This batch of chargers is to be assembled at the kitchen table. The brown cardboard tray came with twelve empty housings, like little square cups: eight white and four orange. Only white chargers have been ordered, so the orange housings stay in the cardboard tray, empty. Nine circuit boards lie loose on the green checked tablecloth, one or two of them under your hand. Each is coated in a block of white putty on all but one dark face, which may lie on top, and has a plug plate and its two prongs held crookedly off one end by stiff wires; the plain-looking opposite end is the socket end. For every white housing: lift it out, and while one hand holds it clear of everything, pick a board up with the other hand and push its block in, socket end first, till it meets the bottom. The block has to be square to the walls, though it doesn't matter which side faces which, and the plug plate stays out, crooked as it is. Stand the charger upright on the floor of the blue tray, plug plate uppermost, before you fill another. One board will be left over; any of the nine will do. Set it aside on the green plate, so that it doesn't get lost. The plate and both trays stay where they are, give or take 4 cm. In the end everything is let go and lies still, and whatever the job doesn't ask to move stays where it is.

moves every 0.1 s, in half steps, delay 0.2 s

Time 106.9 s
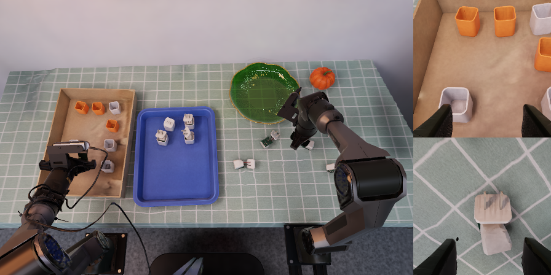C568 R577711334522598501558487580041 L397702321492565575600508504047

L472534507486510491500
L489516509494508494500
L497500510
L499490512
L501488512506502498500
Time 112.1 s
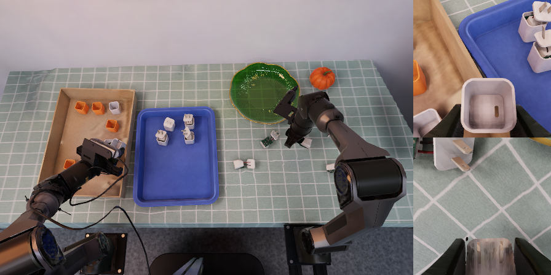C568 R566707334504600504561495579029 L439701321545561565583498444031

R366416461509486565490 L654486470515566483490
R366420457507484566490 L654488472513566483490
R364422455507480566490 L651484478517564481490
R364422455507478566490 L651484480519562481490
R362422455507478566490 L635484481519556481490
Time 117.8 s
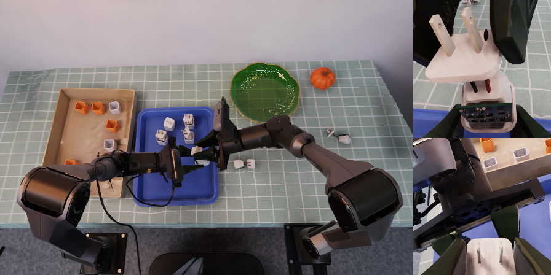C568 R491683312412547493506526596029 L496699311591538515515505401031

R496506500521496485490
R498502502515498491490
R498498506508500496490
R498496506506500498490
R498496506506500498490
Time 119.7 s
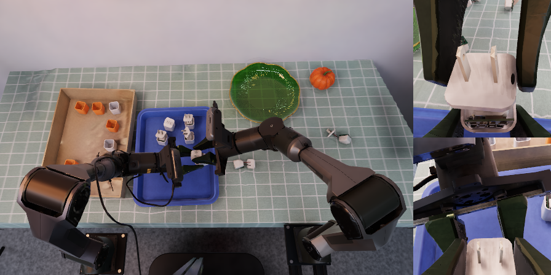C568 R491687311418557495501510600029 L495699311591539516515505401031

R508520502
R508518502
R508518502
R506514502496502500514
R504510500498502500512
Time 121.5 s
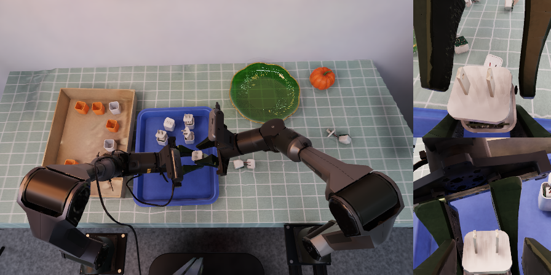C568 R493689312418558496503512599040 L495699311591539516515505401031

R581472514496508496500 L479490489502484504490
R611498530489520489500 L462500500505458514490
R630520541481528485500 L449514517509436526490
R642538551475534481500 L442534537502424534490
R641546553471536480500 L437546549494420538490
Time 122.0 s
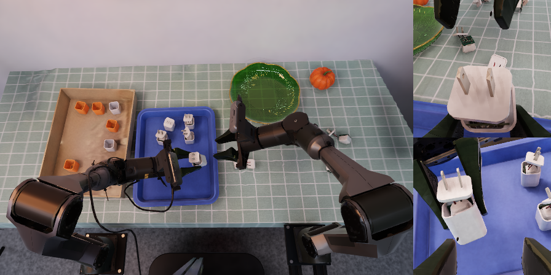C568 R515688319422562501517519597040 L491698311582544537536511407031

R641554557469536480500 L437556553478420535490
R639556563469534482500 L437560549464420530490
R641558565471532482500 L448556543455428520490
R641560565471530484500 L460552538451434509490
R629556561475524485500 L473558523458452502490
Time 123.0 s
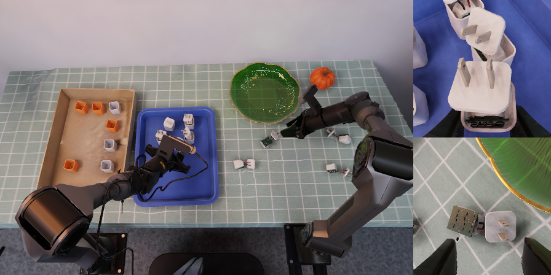C568 R564709340438578503557542571040 L476717325530576558588501453031

R506498506 L502524496
R504498506 L502516494
R504498506 L500510492
R504498506 L499510490
R502498504 L499510490
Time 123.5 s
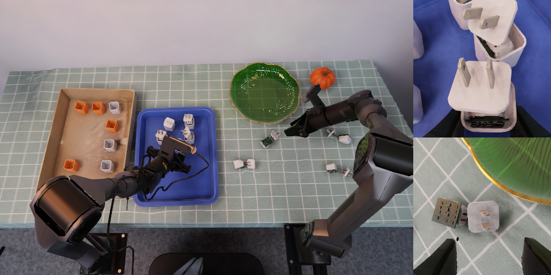C568 R565710341439579503557542570040 L477720326530575558589500454031

L499510490
L498510492498502502522
L498508494498500502522
L498504498498500502518
hold
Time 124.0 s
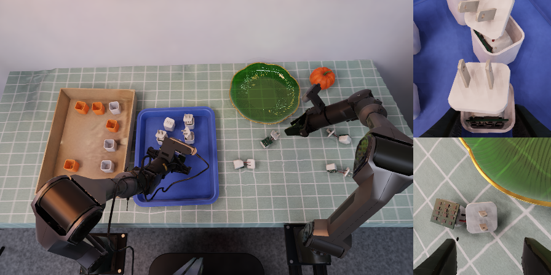C568 R565710341439579503557542571040 L477721325530576558588501453051

hold
hold
hold
hold
hold
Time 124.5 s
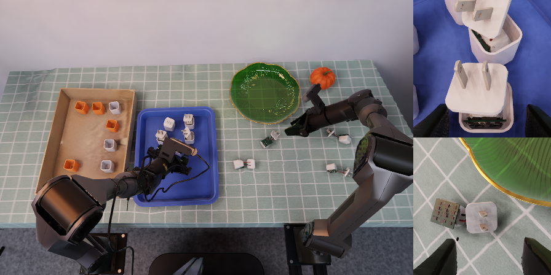C568 R565710341439579503557542571040 L477721325530576557588501452052

hold
hold
hold
hold
L497484490
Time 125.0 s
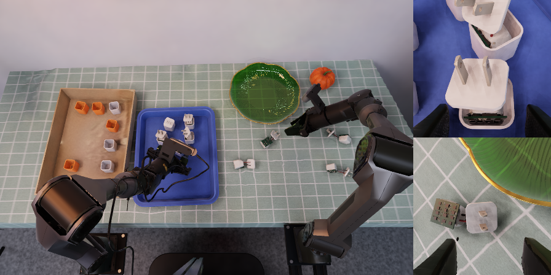C568 R565710341439579503557542571040 L477721324530577557588501452052

L491470480
L476452469500500496500
L464442460500498494500
L430438468503488490500
L401438481505478486500
L376444494509468484500
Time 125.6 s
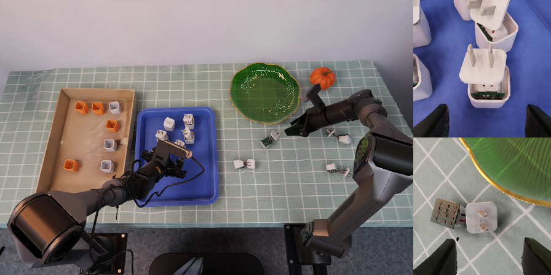C568 R565710341439579503557542571040 L469711319530575558590498457052

L368448499511462485500
L362458505513458489500
L361464507511454491500
L363480509504456496495
L365492509496456500495
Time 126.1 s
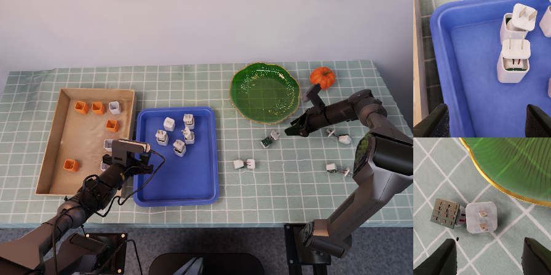C568 R565710341439579503557542571040 L443702320518569570598492482052

L388514506486468505500
L409528507480478509500
L446534507480490509500
L470536504482498507500
L486522503490500503500
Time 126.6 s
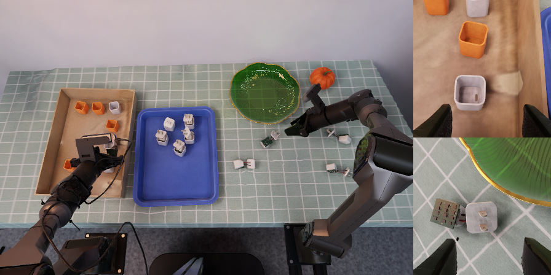C568 R565710341439579503557542571040 L422705322501575566600495505048

L492508504
L494500504
L496496504
L498496504
L498496504
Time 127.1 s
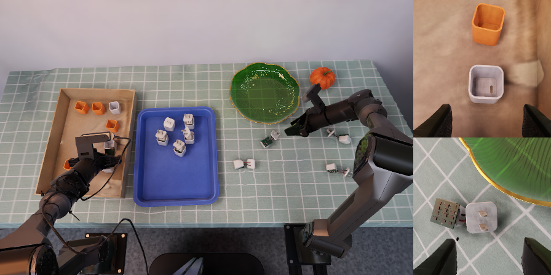C568 R565710341439579503557542571040 L420708321500578562600496505048

L498498504
hold
hold
hold
hold
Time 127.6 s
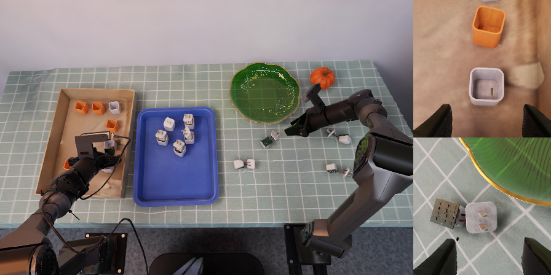C568 R565710341439579503557542571040 L420708322500578562600497505048

R488516501494496506484 L500510506494500498500
R474532501489490511484 L499520510490502497500
R462542498487488513488 L501536516484504495495
R452544492485488515495 L503546520482506495495
R454536492489492511500 L505542520486506495500
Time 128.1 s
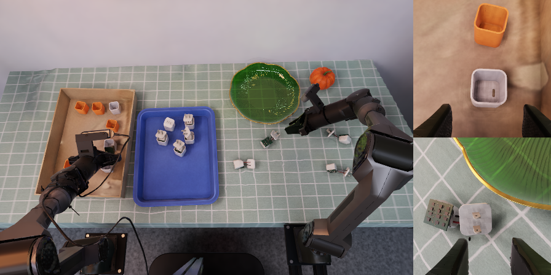C568 R563715342437578498553545571022 L419712324500582557600496505044

R458532492491496510500 L509534516492504496500
R470520494496498506500 L509526513496504496500
R482514495496500504500 L509520513
R490510493496502504500 L509518513498504496500
R490508491496502504500 L509518515
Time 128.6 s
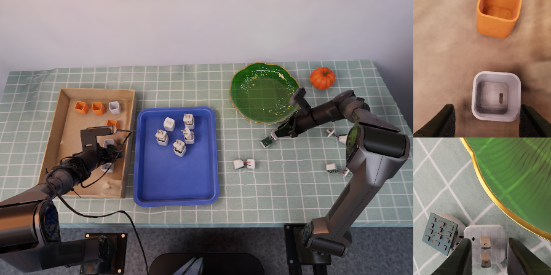C568 R558718342435576494550548572021 L419719326502586551600495505043

R490508491496502504500 L509512511
R492508492494502504500 L512504507
R494506494 L512498505
R494504496 L512498505
R496502496 L510498505
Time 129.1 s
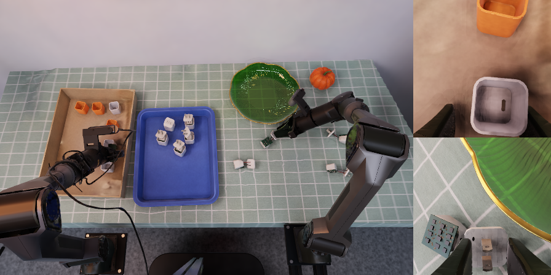C568 R558719341434575494550550571021 L418722327502587550600495504043

R496500498 L510498505
L508498502
L506498500
L504500500500500500460
L502500500500500500460
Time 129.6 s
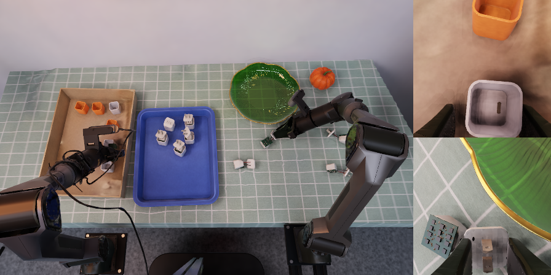C568 R557720341434574494550551570021 L419721328504586551600494503037

L502500498500500500470
L500500498500500500470
L500500498500500500470
hold
hold
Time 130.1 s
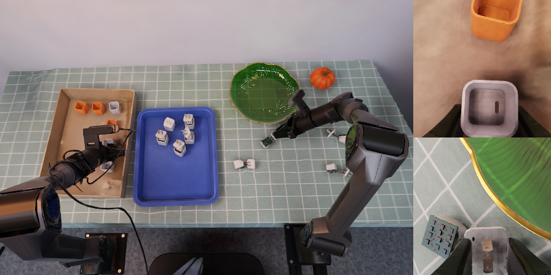C568 R557720341433574493550551570021 L419721328504586551600494504031

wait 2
R502500500502500500478 L500488498
R502500500502500500478 L502478500502500500490
R500500500502498500492 L500470500504500502490
R500500500500498500495 L496464502506500502490
R500500500500500500495 L498444502516500503490
R500500500500500500495 L500424504524502501490
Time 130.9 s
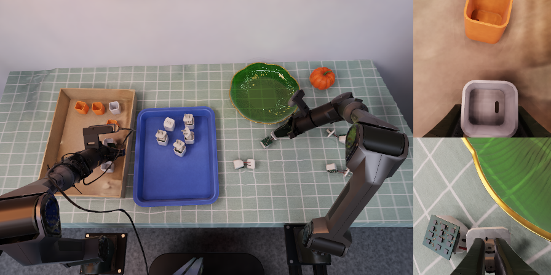C568 R557720341433574493550551570005 L421718328505585552600492503031

R500478498 L518412503532512502490
R498458498500504498495 L536410498536520500490
R481436489484524499495 L560420497540532506490
R465424480468542498495 L576428498542540510490
R448424467450560501495 L594444499541550516490
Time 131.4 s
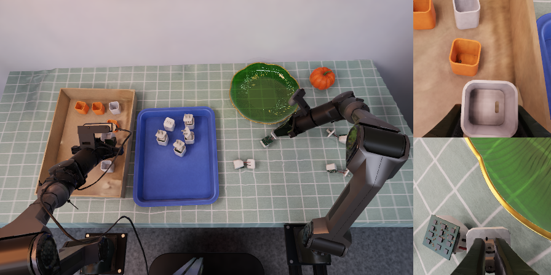C568 R556713340433574495555553565005 L428700329513570570599495487031

R438428465440572505495 L604454499541554522490
R432432462434576507495 L610468500540554530490
R428436462431576508495 L610478500540552536490
R426440462429574508495 L608490500538548542490
R426442462429574508495 L604502499536544546490
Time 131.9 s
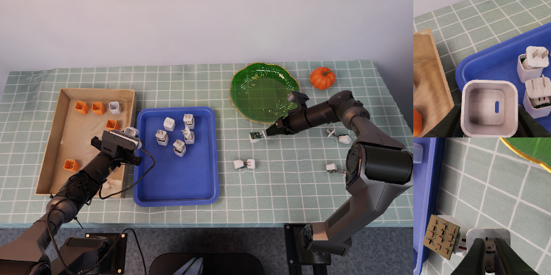C568 R544701333430572497571569512005 L448693329530554578587518454031

R424444462427572508495 L600510499533540554490
R422446462425572510495 L598514501531536558490
R422450464423570510495 L588512507529530554490
R422452466423568508495 L578508510525524549490
R420454468421564508495 L558504509520516537490
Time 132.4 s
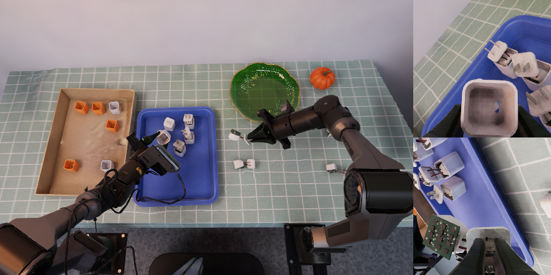C568 R527690324425566496556561444005 L470696327537551578555556438031

R418456468419562508495 L544502508515510529490
R415460470422560506495 L524498507509504515490
R413464471422556504495 L512496507506500506490
R419476480436546503495 L506494506
R423486488450538501495 L506494506
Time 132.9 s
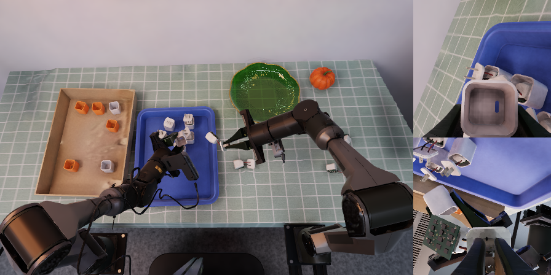C568 R507682314420559490521512403005 L478698328533551579536571440031

R436496503474524501495 L506494506
R445508513488516501495 L506494506
R467508516498510500495 L506494506
R485502517500508500495 L504496504
R495496518502506500495
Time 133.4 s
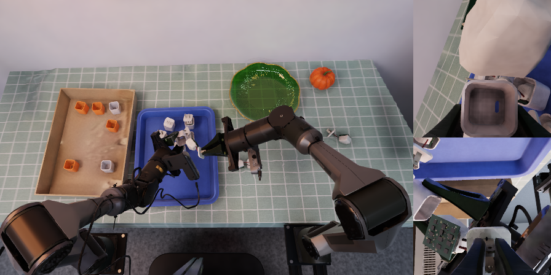C568 R496682312419557488510494401005 L479697329533550580537571440031

R497496516
R497496516
R497496516
R499496512
R500498508
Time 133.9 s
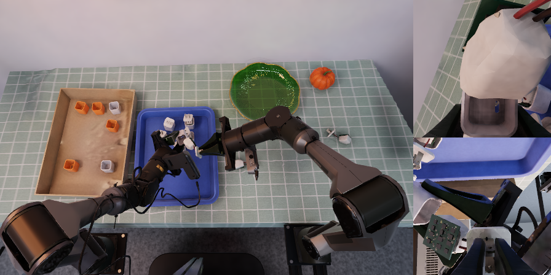C568 R495682313418557490509495401005 L479697329533550580537571441031

R500500504
hold
hold
hold
hold
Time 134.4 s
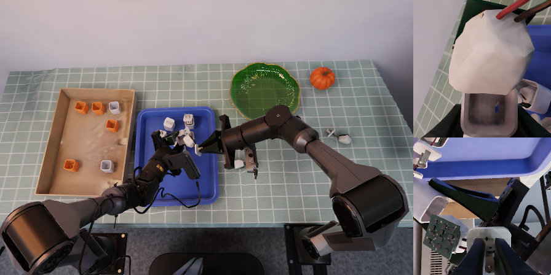C568 R495682314418557491508495400005 L479697329533550580537571441031

R488508497
R474516493
R472518493498502500495
R476516491
R488514495
R496514500
R500516502
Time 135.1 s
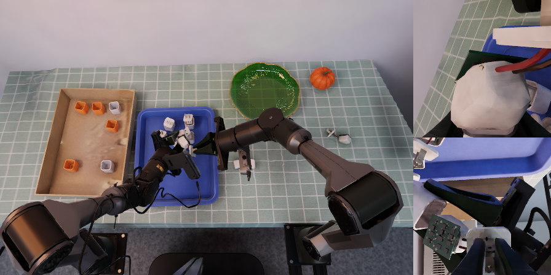C568 R491685314418557492506494400005 L479697329533550580537571441031

R502514504
R502512506
R502510506
R502506504
hold
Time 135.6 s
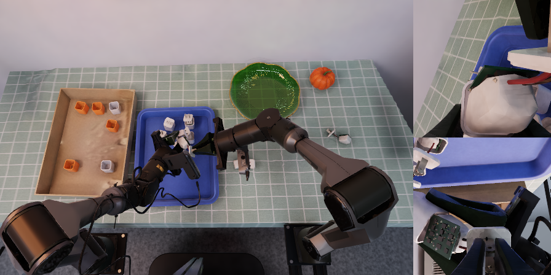C568 R491687314418557491506493400005 L479697329533550580537571441031

hold
hold
hold
hold
hold
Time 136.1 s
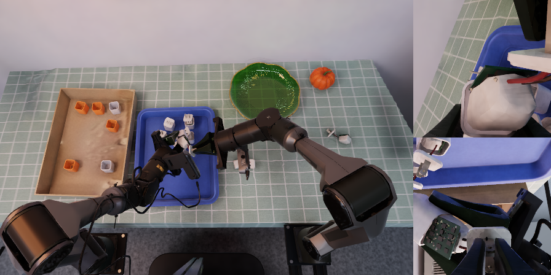C568 R491687315418557491506494400005 L479697329533550580537571441031

R502504500502498504495
R506506502504496508495
R506508500500500504495
R504508498496504498495
R500504498490512491495
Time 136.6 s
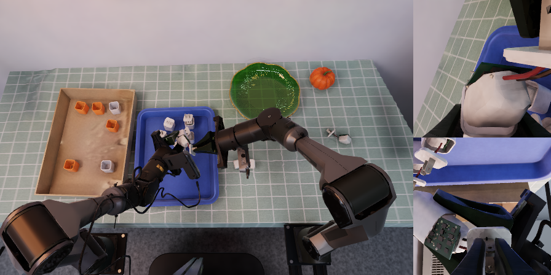C568 R491688316417555492508497400005 L479697329533550580537571441031

R496504500489516485495
R492502502491516484495
R490500503491516482495
R490500503491516482495
R488498501491518482495
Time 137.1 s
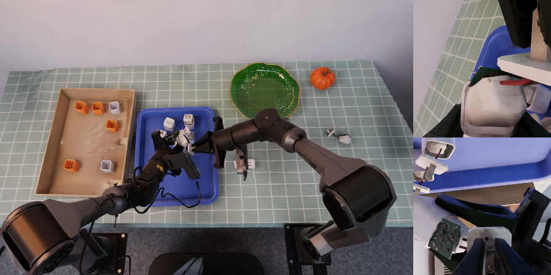C568 R490688316420560495499490401005 L479697329533550580537571440031

R488498503491518482495
R486496505491520480495
R490496503495512486495
R496496502498506492495
hold
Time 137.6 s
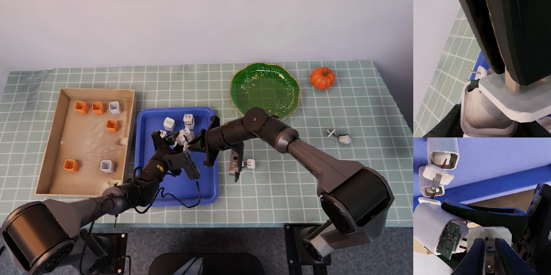C568 R487688317428569500485484402005 L479697329533550580537571440031

hold
hold
hold
R494504508500504496495
R491510518498506494495
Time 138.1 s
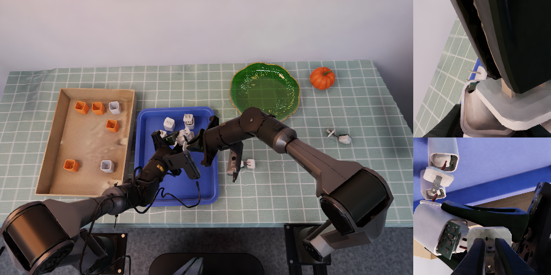C568 R487688317429570500484484403005 L479697329533550580537571440031

R491514522498506496495
R493518522
R497514514
R500508508
R500504504
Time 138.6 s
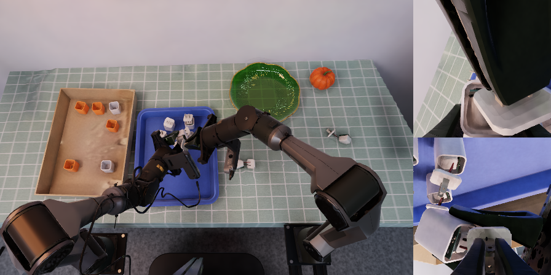C568 R485690320431572501482483403005 L479697329533550580537571441031

R500502504
R500502504
R500502504
R500502504498500500514
R500502504498500500513
R502502502500500500509
hold
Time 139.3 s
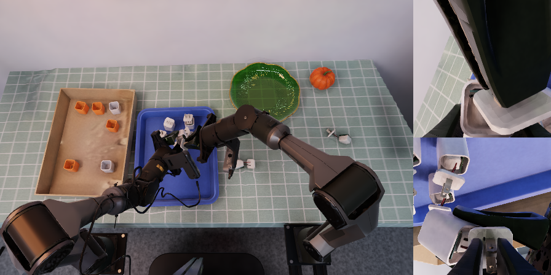C568 R485690321430572501481483403016 L479697329533550580538571441031

hold
R500500496
R500500496
R500500496
R500500496
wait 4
R514484499
R528472497
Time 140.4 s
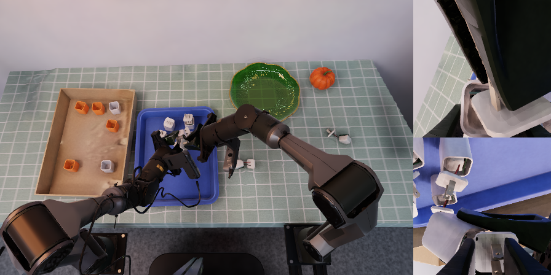C568 R485690321430572501482483403017 L479697329533550580538571441031

R544466498508492496500 L492500496493490490490
R554470493515482491500 L484498493487480481490
R561490487533460480500 L469500486474458463490
R563506485550442471500 L453506482463440448490
R565520483560426463500 L445514479453426437490
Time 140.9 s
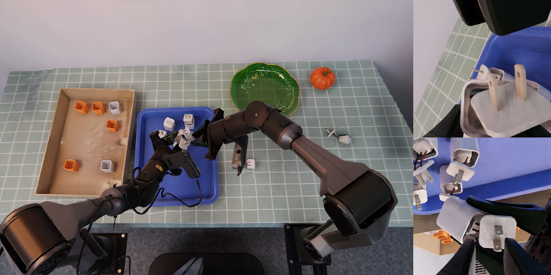C568 R493684321433574503492498400017 L476696328529552581553562442031

R565526485564420459500 L445520477450422431490
R561528485562414457500 L449530475450420431490
R557530483560410457500 L453538478450418431490
R555532483556406455507 L459556480449422441490
R555532485554406455507 L463572482449426449490
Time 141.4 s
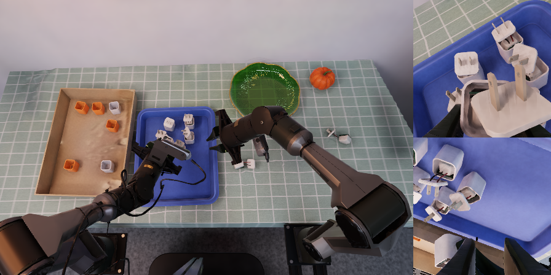C568 R505688318452587507550534420019 L466701323512568572595512472031

R555532487551404453507 L477586487456444470490
R555532489547404452500 L486596491461462486490
R553530491543402452505 L494582496470478496490
R553530491541400450500 L498564498480488499490
R550528493537398450505 L500548498486494499490
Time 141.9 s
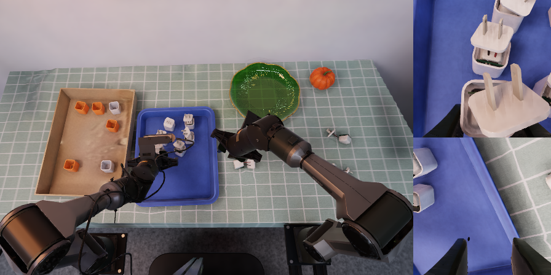C568 R515694314474596512595528483029 L461715321502583556600495504031

R550528495535398450500 L500540498490496499490
R548526499531398450506 L500526500494498500490
R546526498529396449500 L500516500
R542526500525396449505 L500510500
R540524502523396447500 L498510500
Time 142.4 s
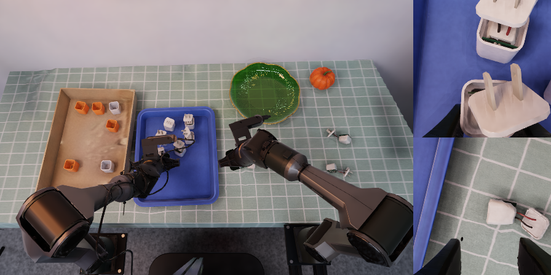C568 R524700312494598520588496547037 L462720320502585552600495506031

R538524502519398447505 L498510500
R536522502515398447500 L498510500
R532520502513408451500 L498508500
R528516503510418456500 L500506500
R520512505508438466500
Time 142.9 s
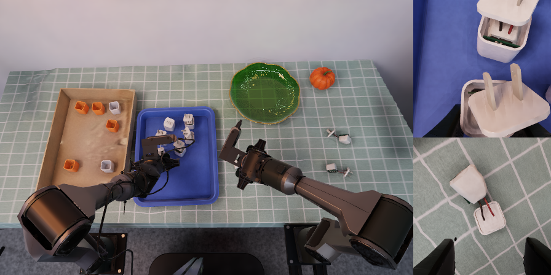C568 R533705310511594531529467590043 L461721320501586551600495506031

R512508507505454476500
R504502506505472486500 L500500500500500500522
R502500506502486492500 L500500500500500500522
R500498506502492496500 L500500500500500500517
R500500506
